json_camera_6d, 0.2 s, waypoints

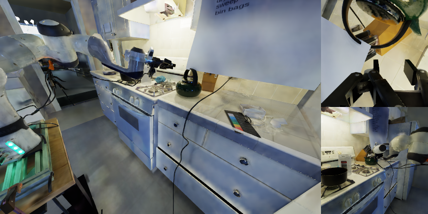R 95 -308 779, 95 12 28, -27 -2 96, 44. Camera 310, 2 -88 -48
{"arm": {"position": [0.095, -0.308, 0.779], "rotation": [-0.119, 0.993, -0.010, -0.275, -0.024, 0.961], "gripper": 0.044}}

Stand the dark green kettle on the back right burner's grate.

{"arm": {"position": [0.122, -0.276, 0.754], "rotation": [-0.039, 0.998, -0.039, -0.274, 0.027, 0.961], "gripper": 0.044}}
